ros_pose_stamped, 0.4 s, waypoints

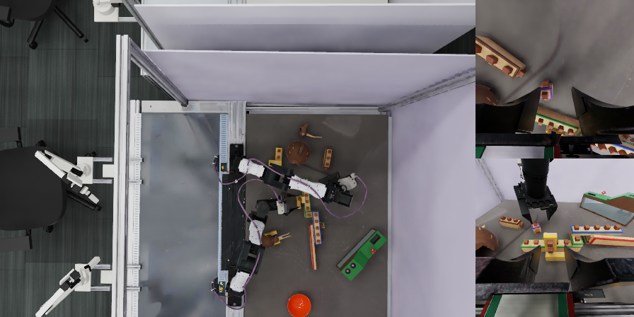R 292 126 89, 99 11 -1, 11 -99 0, 52. L 461 202 48, 38 26 -89, 51 -86 -3, 67. Camera 56 289 2009, -3 2 -100, 100 1 -3
right_pose: {position: {x: 0.2924, y: 0.1257, z: 0.0890}, orientation: {x: -0.708, y: -0.039, z: -0.704, w: 0.039}}
right_gripper: {position: 0.0515}
left_pose: {position: {x: 0.4610, y: 0.2019, z: 0.0482}, orientation: {x: -0.939, y: -0.251, z: -0.223, w: 0.078}}
left_gripper: {position: 0.0668}

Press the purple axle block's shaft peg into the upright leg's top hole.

right_pose: {position: {x: 0.2917, y: 0.1264, z: 0.0892}, orientation: {x: -0.708, y: -0.041, z: -0.704, w: 0.038}}
right_gripper: {position: 0.0521}
left_pose: {position: {x: 0.4497, y: 0.2147, z: 0.0512}, orientation: {x: -0.967, y: -0.250, z: -0.049, w: 0.024}}
left_gripper: {position: 0.0675}
